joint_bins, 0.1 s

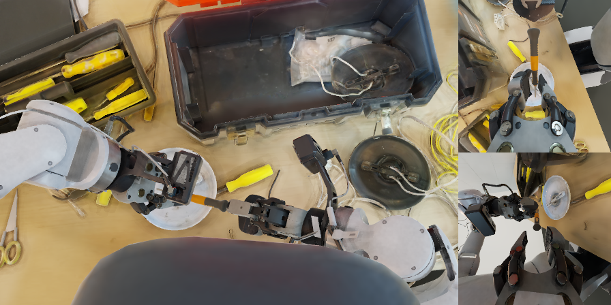R joints -99 -60 72 -125 -1 23 55, 248 -3 175, 16 89 -42, -7 -42 -91, 37. L joints 32 -30 -6 -113 49 -41 -21, 264 91 133, -11 -66 -75, -99 17 0, 12. Camera 189 5 1027, 17 2 -99, 11 -99 0

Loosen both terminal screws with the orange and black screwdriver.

131 125 123 132 125 128 126 76 128 128 128 128 128 128 128 0
